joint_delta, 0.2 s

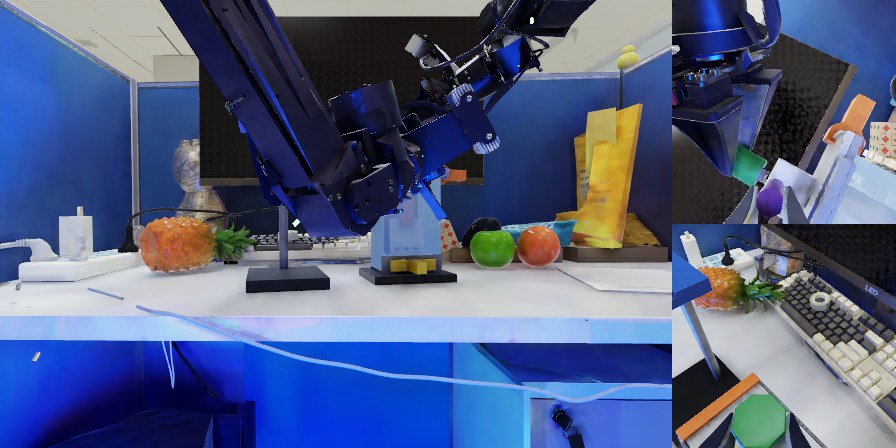R joints 6 122 115 -24 -43 -25, 572 -126 239, 54 74 -40, 81 -58 1, 24. L joints -47 144 94 72 -19 75, 495 -130 193, 85 -42 33, 9 -50 -86, 12. Camera -38 -13 99, 100 0 -2, 0 -100 -1

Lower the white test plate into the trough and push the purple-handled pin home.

R502505497496511496489 L500500500500500500489
